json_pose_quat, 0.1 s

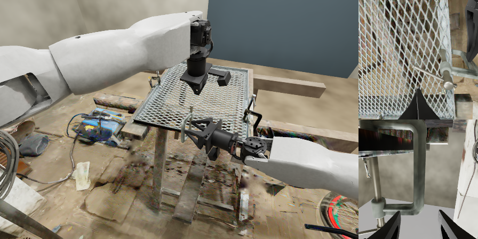R 573 27 891, 55 82 -13, -83 56 -1, 44. L 666 6 973, 14 -9 -99, -88 45 -17, 0. Base. Camera 155 61 1333, 72 1 -69, 1 -100 0
{"right": {"position": [0.573, 0.027, 0.891], "rotation": [0.582, -0.358, 0.663, 0.307], "gripper": 0.044}, "left": {"position": [0.666, 0.006, 0.973], "rotation": [0.039, -0.518, 0.852, -0.074], "gripper": 0.000}, "base": [0.000, 0.000, 0.000]}

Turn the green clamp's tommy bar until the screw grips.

{"right": {"position": [0.572, 0.013, 0.901], "rotation": [0.591, -0.357, 0.658, 0.301], "gripper": 0.045}, "left": {"position": [0.666, 0.008, 0.981], "rotation": [0.044, -0.517, 0.852, -0.071]}, "base": [0.000, 0.000, -0.002]}
